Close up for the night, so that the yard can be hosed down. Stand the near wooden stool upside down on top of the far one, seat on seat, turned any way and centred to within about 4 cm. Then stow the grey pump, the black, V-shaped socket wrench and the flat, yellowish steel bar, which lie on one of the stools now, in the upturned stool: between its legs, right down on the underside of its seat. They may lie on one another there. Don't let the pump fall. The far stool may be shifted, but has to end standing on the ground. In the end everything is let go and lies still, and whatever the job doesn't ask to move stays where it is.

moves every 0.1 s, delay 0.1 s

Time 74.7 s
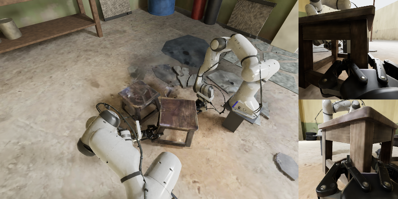C548 R581757443426488434433499575059e641650523 L528756401597487522522500403053e447655337

R492468473511499505490 L492474473512500507490
R489457467516498506490 L491465466517500511490
R489449464519498507490 L491458462519499513490
R489442464522497508490 L491453461522499516490
R490439465524497509490 L492451461524500518490
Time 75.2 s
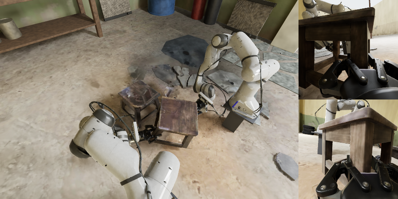C548 R577747434425489434436481575059e640642521 L524747393597488521523516404054e444646331

R491438468525497510490 L493452465524500519490
R492439471526497510490 L493453469525500520490
R492441477526497510490 L493456475525499520490
R492442481526497510490 L492457481525499520490
R491444487526497509490 L491459488525498520490
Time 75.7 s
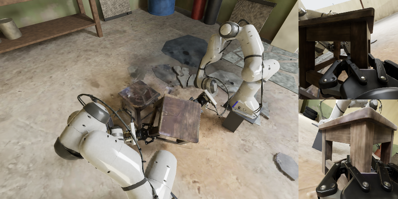C548 R574729424426496433442454567059e640622514 L520732384598497519519543412054e444625322

R490445492526498509490 L489460493525498519490
R489447498526498510490 L487461500525498519490
R488449502526498510490 L486462505525497519490
R486450507526498510490 L483463511526497519490
R484451511526499510490 L481463515526497519490
